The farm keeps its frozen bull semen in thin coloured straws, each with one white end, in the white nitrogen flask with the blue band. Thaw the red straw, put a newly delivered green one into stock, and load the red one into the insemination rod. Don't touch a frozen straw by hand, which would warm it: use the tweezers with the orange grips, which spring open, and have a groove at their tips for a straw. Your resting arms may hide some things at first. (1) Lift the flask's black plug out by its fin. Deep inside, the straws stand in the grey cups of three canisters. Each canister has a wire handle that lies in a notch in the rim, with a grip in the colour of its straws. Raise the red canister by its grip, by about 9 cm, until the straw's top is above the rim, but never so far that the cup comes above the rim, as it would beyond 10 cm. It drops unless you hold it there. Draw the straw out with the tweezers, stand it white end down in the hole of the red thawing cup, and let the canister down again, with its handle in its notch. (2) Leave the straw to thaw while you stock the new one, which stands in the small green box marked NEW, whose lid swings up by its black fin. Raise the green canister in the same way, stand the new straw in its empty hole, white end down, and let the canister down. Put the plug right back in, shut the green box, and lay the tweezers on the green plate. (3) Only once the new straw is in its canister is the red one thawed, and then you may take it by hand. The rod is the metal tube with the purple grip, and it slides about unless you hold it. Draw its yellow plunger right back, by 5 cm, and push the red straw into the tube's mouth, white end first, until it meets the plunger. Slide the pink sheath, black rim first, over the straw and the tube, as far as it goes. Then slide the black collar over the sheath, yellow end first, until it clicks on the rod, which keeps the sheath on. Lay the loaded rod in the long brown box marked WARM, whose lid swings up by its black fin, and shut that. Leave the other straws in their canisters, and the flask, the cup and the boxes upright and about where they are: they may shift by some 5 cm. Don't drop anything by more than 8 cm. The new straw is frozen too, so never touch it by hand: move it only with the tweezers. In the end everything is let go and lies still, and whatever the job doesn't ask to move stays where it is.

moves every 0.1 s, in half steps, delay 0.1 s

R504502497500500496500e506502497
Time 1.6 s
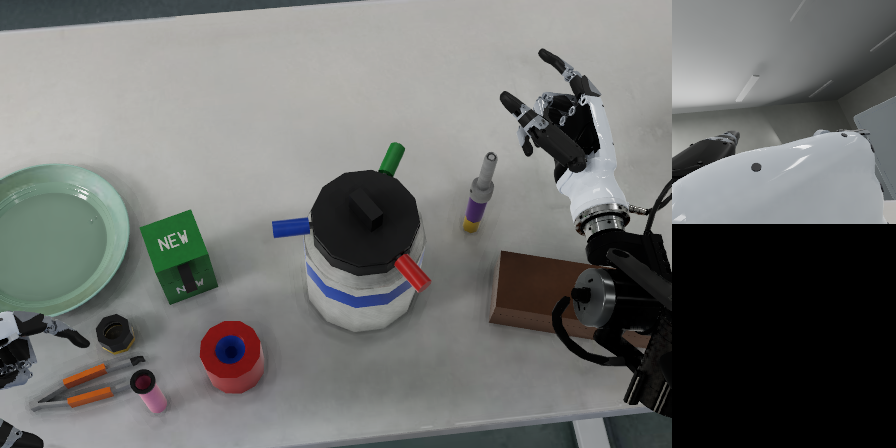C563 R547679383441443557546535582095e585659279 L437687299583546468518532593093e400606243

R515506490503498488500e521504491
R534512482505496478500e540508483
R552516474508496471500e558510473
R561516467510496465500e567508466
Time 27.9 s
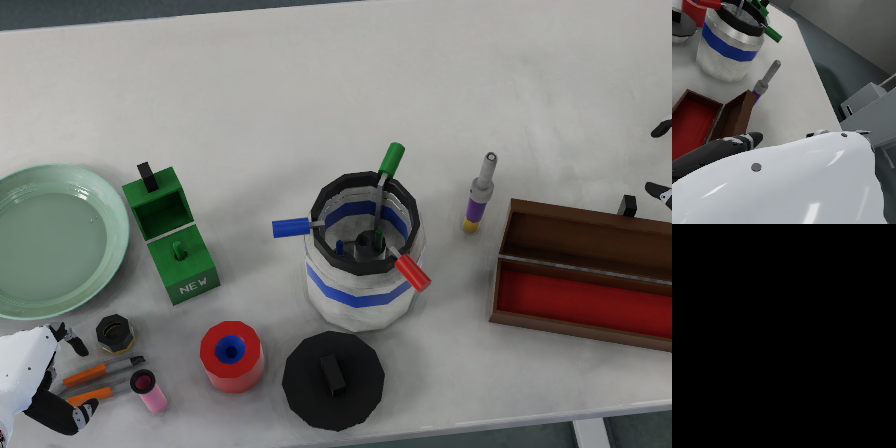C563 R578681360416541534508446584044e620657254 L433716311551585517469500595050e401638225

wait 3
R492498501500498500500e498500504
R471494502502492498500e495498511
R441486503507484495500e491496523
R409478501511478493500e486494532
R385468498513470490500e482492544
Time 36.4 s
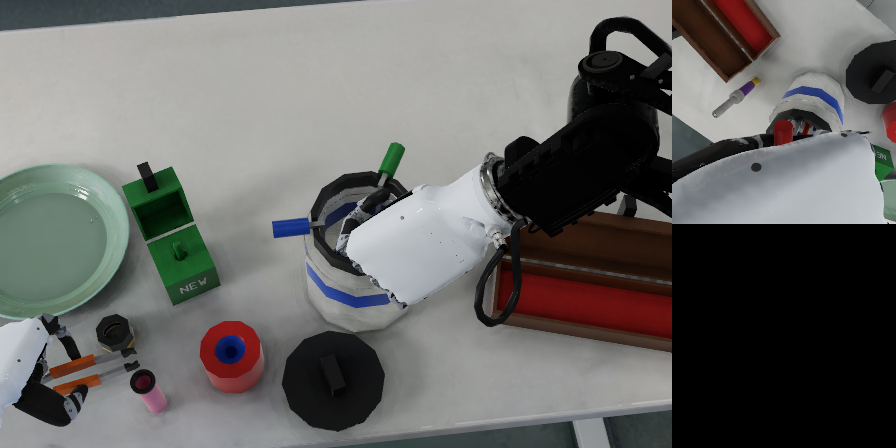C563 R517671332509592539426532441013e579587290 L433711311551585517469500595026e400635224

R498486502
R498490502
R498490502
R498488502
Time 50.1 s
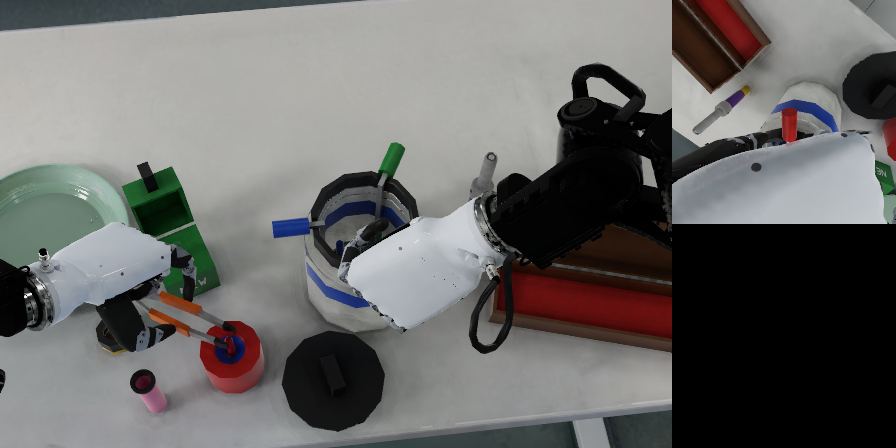C563 R517681331509592539426532441036e578592292 L458701324549584479540499592028e406634247

R498492500
R498496500
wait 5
R491498505500504502500e500504502
R473494521501514508500e501516506
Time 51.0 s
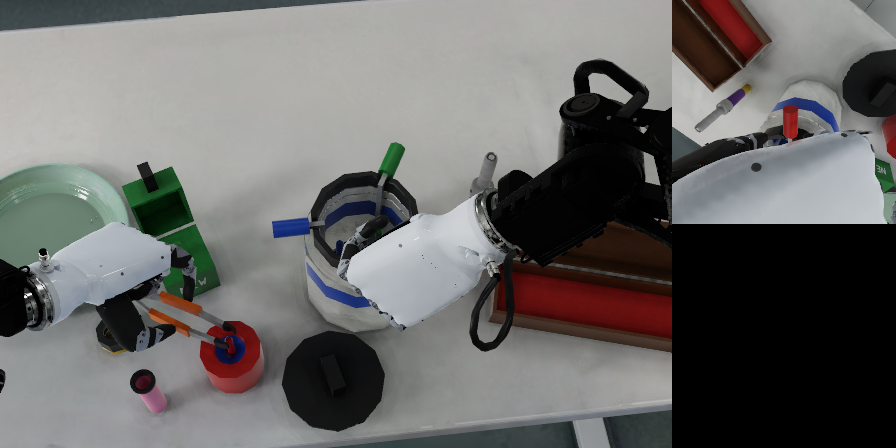C563 R517680331509592539426532441037e579592292 L458701324549584479540499592029e406634247

R455490541500530518500e502532512
R446490558497542526500e504548517
R451490570492554531500e506562517
R466494578486564532500e508572515
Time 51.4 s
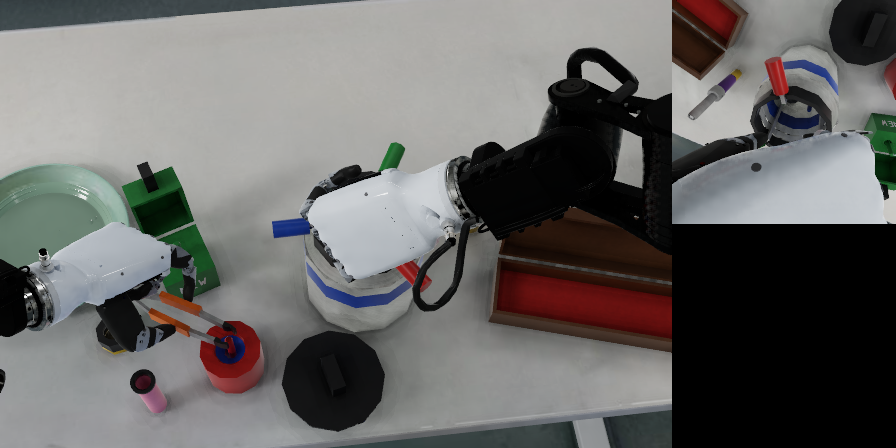C563 R507676341504593538410520461037e579599294 L458701324549584479540499592029e406634247

R490504579478570530500e510576513
R515520572472572527500e509576507
R533534559467568524500e510572503
R543542544468560518500e508562501
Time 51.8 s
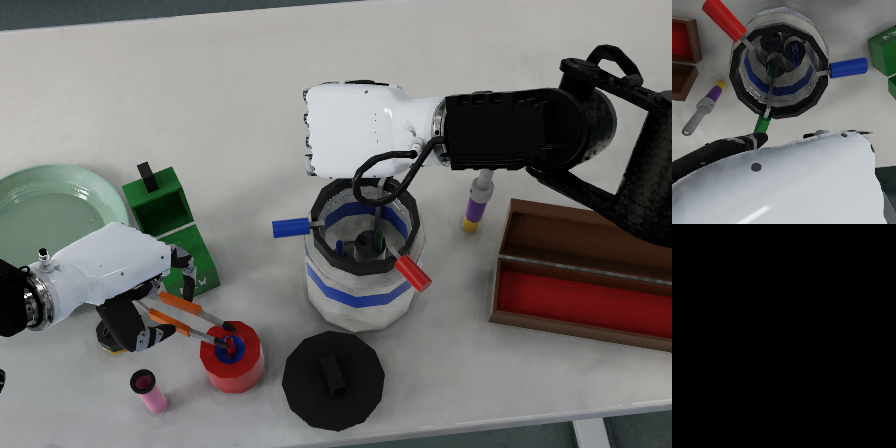C563 R506675357498597522400496508037e581612296 L458701324549584479540499592029e406634247

R541542527472546513500e506548499
R525532511481526508500e502530498
R510518503492510503500e500514498
R500508498
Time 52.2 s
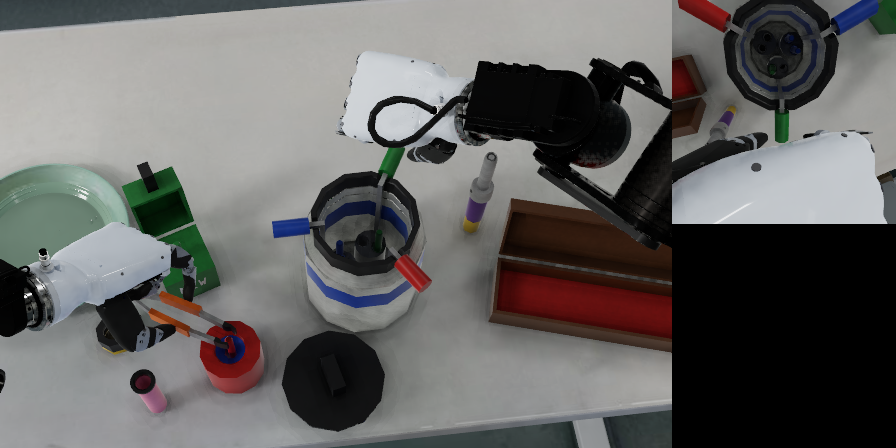C563 R512681362494600508407492536037e582620296 L458701324549584479540499592029e406634247

R498504498
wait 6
L500498504e500500500
L496494518502490500500e502506500
L492490535504478500500e504512499
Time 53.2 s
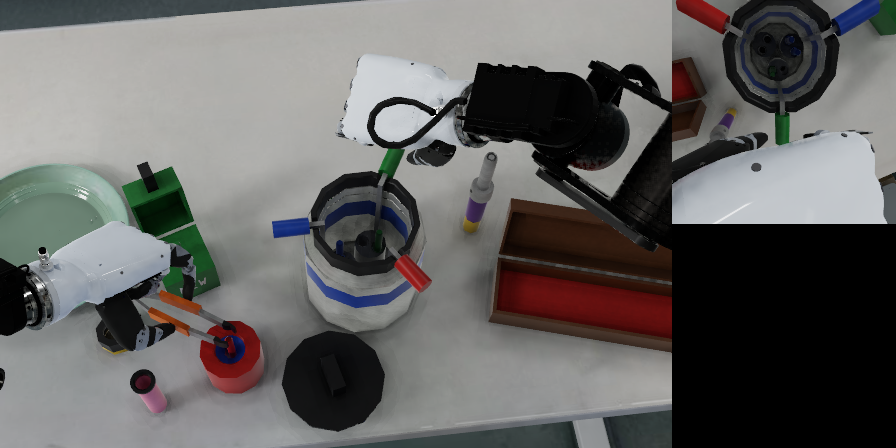C563 R512681362494600507407492536037e582621296 L458700325550585481538499592029e406635247

L489490541504472499500e506518497
L482490544502466498500e509522495
L474490545502460500500e509526493
L469490538500460500500e511526493
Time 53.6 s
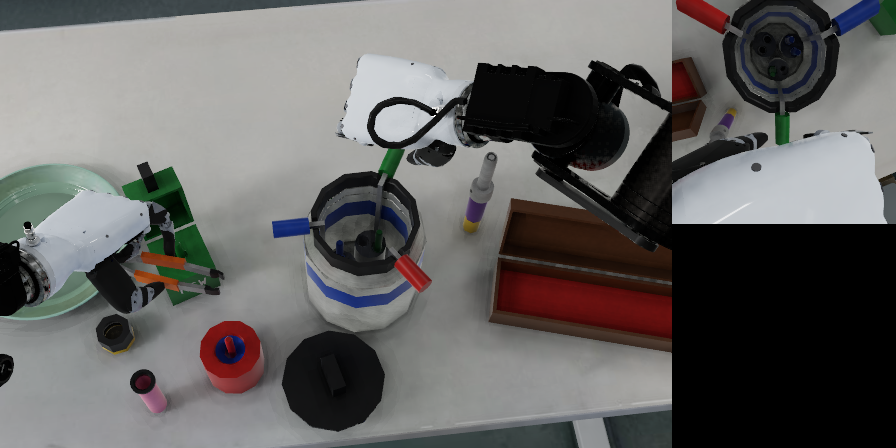C563 R512681362494600507407492537037e582621296 L453696335552585496516495599029e407638246

L464492530498460498500e511526491
L461496521496462498500e509524491
L467500510494468497500e509522491
L475502505496476500500e507516493
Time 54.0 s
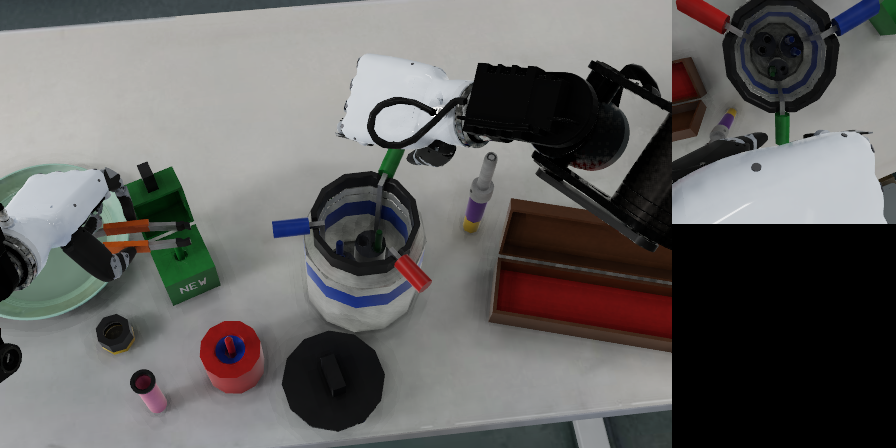C563 R512681362494600507407492537037e582621296 L445693342552585511487495599029e409642245

L486504500496486500500e504510497
L496504498e502506498
hold
L502504498
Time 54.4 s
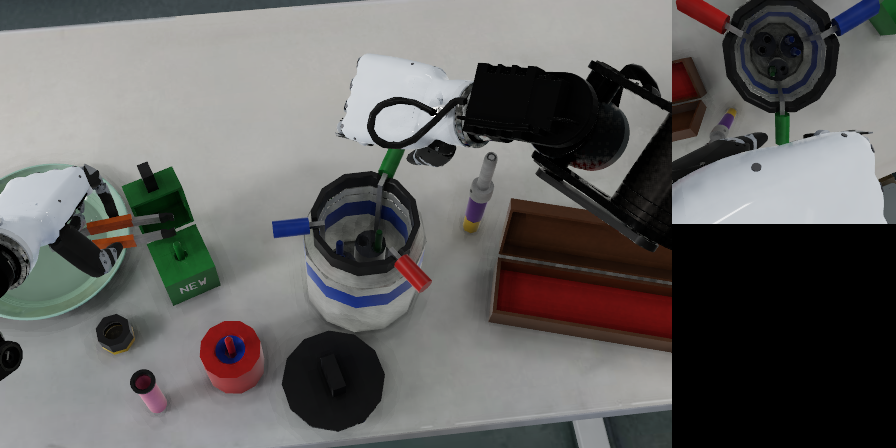C563 R512681362494600507407492537037e582621296 L442693343551585514478497597029e409644244

hold
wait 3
R500508500 L500508500
R500518502 L500516500502500500500
R500524502 L500522500
